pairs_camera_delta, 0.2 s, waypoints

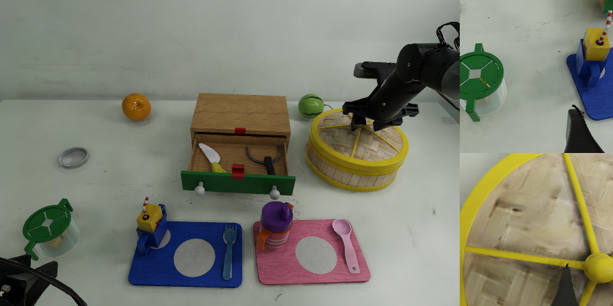R 305 -64 673, 0 36 93, 100 3 -1, 44. L -235 140 360, 19 -11 98, 97 17 -17, 32. Camera 520, 1 -74 -67

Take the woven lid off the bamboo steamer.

R: position x=-1 y=-3 z=+8 rotation rx=+1.5 ry=-0.6 rz=-0.3 grip=+1 | L: position x=+0 y=+0 z=+0 grip=+1
